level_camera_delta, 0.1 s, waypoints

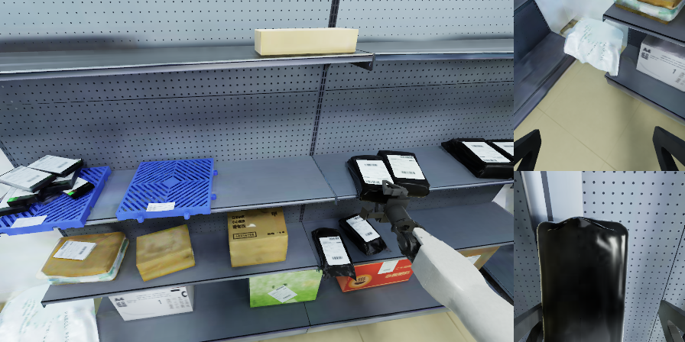R 430 578 655, -4 -1 100, -1 -100 -1, 89. L -489 750 113, -60 62 51, 72 14 68, 90. Base. Head -44 37. Camera 618, 0 60 80, 100 0 0

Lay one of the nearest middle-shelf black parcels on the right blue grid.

R503501516498501501458 L500501500500500500500 B500500500 E502500
